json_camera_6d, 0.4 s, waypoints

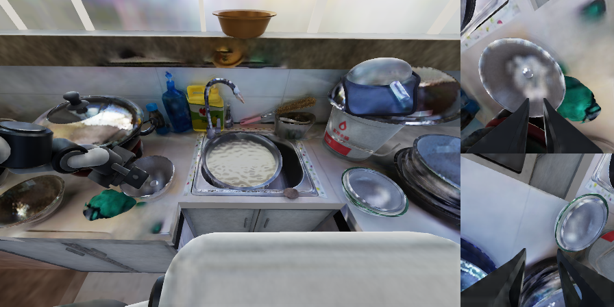R 499 166 329, -13 43 89, -32 -87 37, 40. L -297 72 490, 6 49 87, -43 80 -42, 18. Base. Camera 533, 1 -70 -72
{"right": {"position": [0.499, 0.166, 0.329], "rotation": [-0.937, 0.242, -0.252, -0.325, -0.869, 0.374], "gripper": 0.040}, "left": {"position": [-0.297, 0.072, 0.490], "rotation": [0.902, 0.347, -0.259, -0.428, 0.801, -0.418], "gripper": 0.018}, "base": [0.000, 0.000, 0.000]}

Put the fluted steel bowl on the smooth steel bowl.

{"right": {"position": [0.499, 0.166, 0.329], "rotation": [-0.938, 0.241, -0.251, -0.323, -0.869, 0.374], "gripper": 0.040}, "left": {"position": [-0.324, 0.109, 0.460], "rotation": [0.944, 0.240, -0.224, -0.316, 0.853, -0.415], "gripper": 0.018}, "base": [0.000, 0.000, 0.001]}
